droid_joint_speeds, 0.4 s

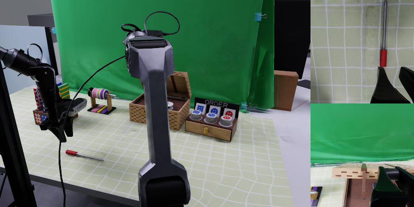R joints 32 114 -103 -48 41 60, 537 -102 253, 85 -5 -52, -6 -100 0, 20. L joints -38 88 -47 -11 46 59, 199 104 70, 2 -21 -98, -100 -2 -2, 28. Camera -370 -413 490, 87 31 -39, 34 -94 0

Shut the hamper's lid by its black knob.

[0.08, -0.15, 0.29, 0.20, 0.10, -0.04, 0.86, 0.00, 0.00, 0.01, -0.01, -0.01, 0.01, 0.71]
